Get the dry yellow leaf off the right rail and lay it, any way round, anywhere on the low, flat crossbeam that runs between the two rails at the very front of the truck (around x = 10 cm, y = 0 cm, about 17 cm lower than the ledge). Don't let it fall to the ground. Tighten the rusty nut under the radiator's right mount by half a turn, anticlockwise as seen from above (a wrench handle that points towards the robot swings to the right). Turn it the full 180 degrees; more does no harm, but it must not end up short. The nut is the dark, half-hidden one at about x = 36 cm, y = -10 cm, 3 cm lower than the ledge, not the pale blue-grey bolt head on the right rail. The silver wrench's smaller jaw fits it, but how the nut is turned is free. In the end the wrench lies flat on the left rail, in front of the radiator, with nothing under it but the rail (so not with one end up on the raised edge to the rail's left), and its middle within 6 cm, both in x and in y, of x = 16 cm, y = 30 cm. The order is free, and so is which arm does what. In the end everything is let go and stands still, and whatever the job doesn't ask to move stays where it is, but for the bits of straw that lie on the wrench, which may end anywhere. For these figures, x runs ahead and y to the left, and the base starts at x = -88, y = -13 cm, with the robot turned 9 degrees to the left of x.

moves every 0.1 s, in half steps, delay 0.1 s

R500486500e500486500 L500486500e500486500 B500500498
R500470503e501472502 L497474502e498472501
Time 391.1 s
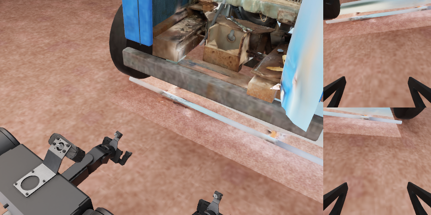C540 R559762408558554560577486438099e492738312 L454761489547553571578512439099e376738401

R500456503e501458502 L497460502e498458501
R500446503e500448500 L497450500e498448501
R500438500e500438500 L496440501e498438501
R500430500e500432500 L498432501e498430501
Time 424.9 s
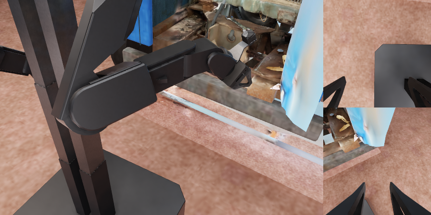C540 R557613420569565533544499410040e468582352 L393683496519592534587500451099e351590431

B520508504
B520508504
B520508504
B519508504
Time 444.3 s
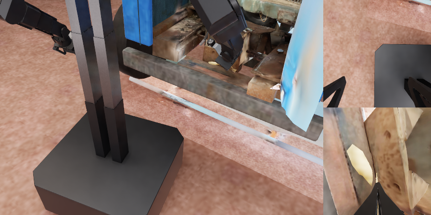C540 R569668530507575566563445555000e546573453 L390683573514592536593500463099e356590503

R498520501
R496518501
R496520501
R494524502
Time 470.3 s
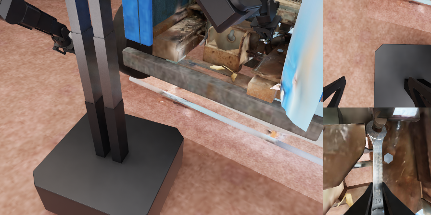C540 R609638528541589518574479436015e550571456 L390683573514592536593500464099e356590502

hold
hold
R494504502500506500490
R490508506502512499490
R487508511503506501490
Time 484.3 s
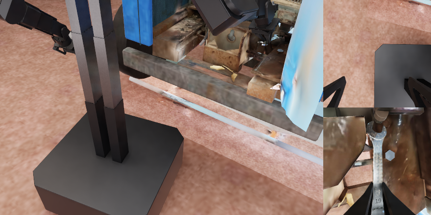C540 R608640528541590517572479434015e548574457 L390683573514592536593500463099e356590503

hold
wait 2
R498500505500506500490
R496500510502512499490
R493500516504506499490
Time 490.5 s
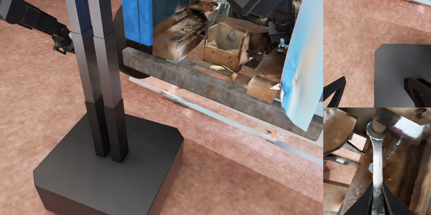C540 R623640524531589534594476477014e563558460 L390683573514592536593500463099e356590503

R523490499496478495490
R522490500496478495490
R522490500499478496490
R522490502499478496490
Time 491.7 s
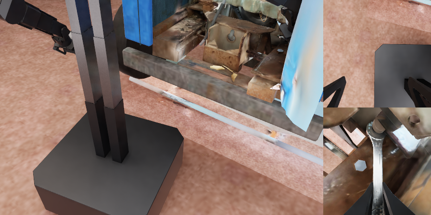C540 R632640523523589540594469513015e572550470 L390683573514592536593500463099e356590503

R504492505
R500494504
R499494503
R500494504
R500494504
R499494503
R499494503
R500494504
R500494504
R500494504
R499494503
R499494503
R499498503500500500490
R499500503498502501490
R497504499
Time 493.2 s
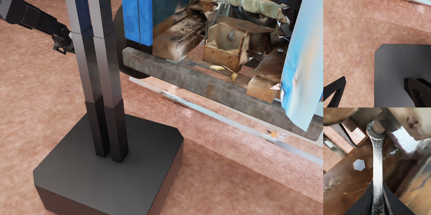C540 R632639523522589540594470516015e573549472 L390683573514592536593500463099e356590503

R496508500497504499490
R497510497496504500490
R496508495496504501490
R497506486494506502490
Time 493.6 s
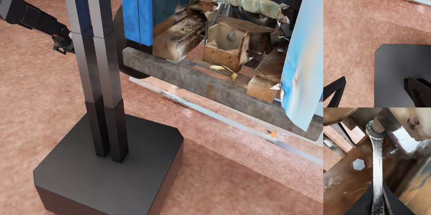C540 R632639524523590538594469516015e573549472 L390683573514592536593500463099e356590503

R495502483494504500490
R493500477492504501490
R493498477493504503490
R492496486497504503490
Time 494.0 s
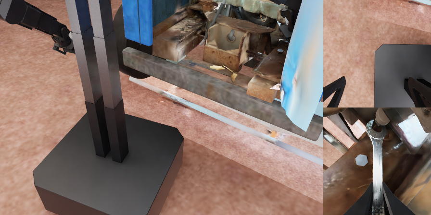C540 R631641521523592533595471515014e572549471 L390683573514592536593500463099e356590503

R491492488499506503490
R494492490
R494492490500506500490
R496488491502510499490
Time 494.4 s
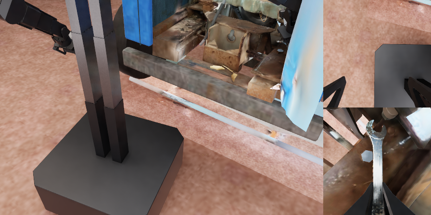C540 R629641519522593531596473512014e572549469 L390683573514592536593500463099e356590503

R492492490500508500490
R493496494
R496496501
hold
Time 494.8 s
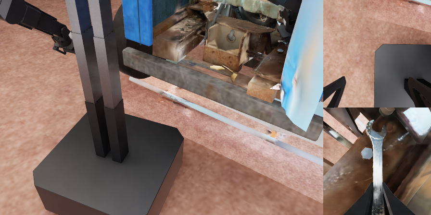C540 R628640517524593529596473509014e571548467 L390683573514592536593500463099e356590503

hold
hold
hold
hold
hold
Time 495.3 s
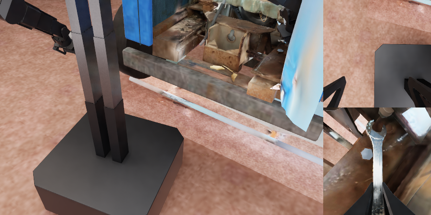C540 R628640518524593530596473508014e571548466 L390683573514592536593500463099e356590503

hold
hold
R487500499503508501490
R473500498503518503490
R465500499504518505490
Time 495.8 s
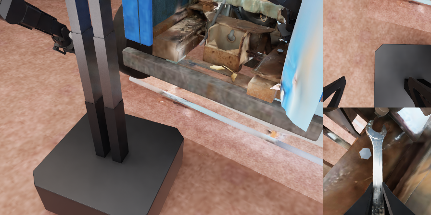C540 R628638517526592528596472503014e570548465 L390683573514592536593500463099e356590503

R459506506507518506490
R465504503508520503490
R468500506509520501490
R462502509509524501490
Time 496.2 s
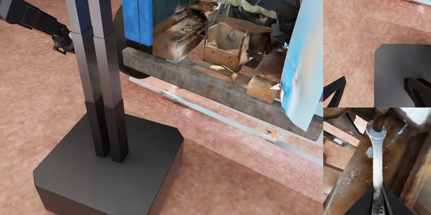C540 R622639516528592527596474486014e564551458 L390683573514592536593500463099e356590503

R458502513512526502490
R455504518512526502490
R458502519511528500490
R461498526511528500490
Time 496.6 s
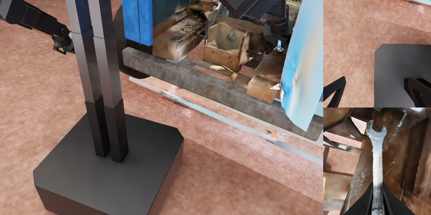C540 R616640517535590525590475464014e556559453 L390683573514592536593500463099e356590503

R461496531509526501490
R468492534509524501490
R480488540508520499490
R492486533507510497490
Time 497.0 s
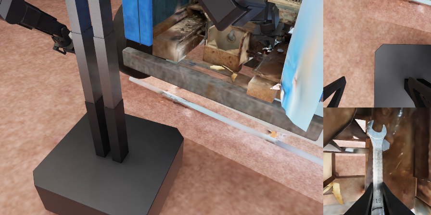C540 R609641519538590520581478445014e549567451 L390683573514592536593500463099e356590503

R499490529505504496490
R500496522501508497490
R498498527502508499490
R495500530504506499490
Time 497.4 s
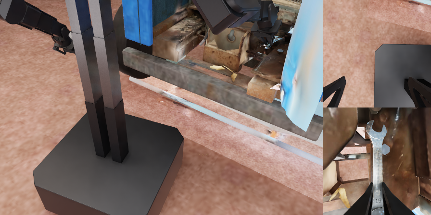C540 R609640522541589519576478438014e547571453 L390683573514592536593500463099e356590503

R495502526502506499490
R493504526502506499490
R496500523
R496500517
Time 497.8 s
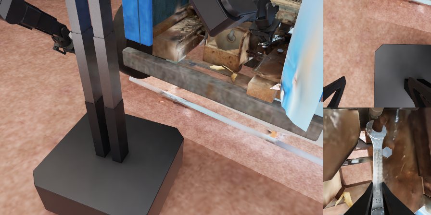C540 R608640525542589517572479434014e546574455 L390683573514592536593500463099e356590503

R497498510
R499500509
R499500509
R499498509
R499500509
R499500509
R499500509
R499498509
R499500509
R499500507
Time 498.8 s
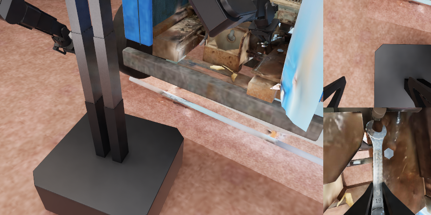C540 R608640526542589518572479434014e546575456 L390683573514592536593500463099e356590503

R499500507
R500500504
R499500507
R500500504
R500500504
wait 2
R497500510500506500490
R495500515500512500490
R492500518503506501490
R493498516501506502490
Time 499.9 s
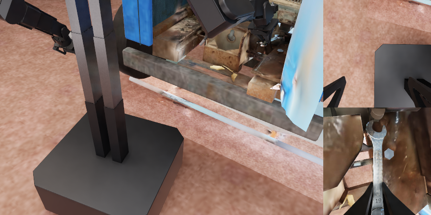C540 R608640528543589515569479430014e546578458 L390683573514592536593500463099e356590503

R496498512500510500490
R497498519502506499490
R492500518501508502490
R495500515501512502490
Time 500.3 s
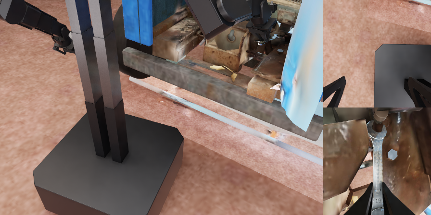C540 R607641530543589512564479426014e545580460 L390683573514592536593500463099e356590503

R495498519503508501490
R496498510
R499498503
R501496502
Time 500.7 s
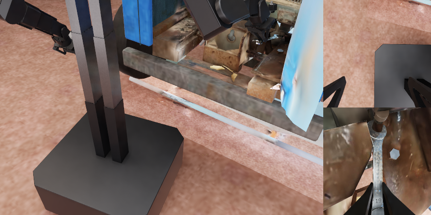C540 R606641532543590510560480423014e544583463 L390683573514592536593500463099e356590503

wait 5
R500496504501502497490
R500496506503504497490
R497498514504504500490
R499498513502506499490
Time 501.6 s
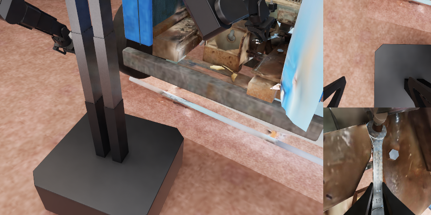C540 R606640532544589510559480422014e544583463 L390683573514592536593500463099e356590503

R504498511502506499490
R506500509
R509502505
R510502504
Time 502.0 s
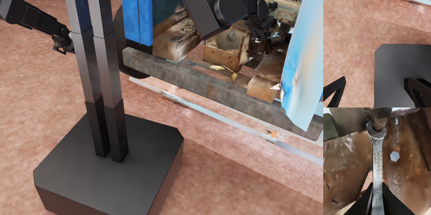C540 R607640534545589509556480419014e544585465 L390683573514592536593500463099e356590503

R514502503
R514502503
R510502503
R503502503
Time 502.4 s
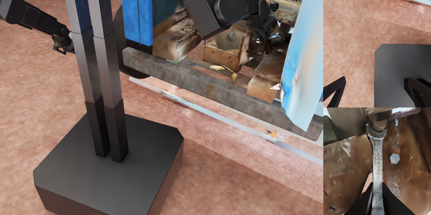C540 R608641535545589509556480419014e544585466 L390683573514592536593500463099e356590503

hold
hold
R503498503499504503490
R504496505
R508494503499498503490
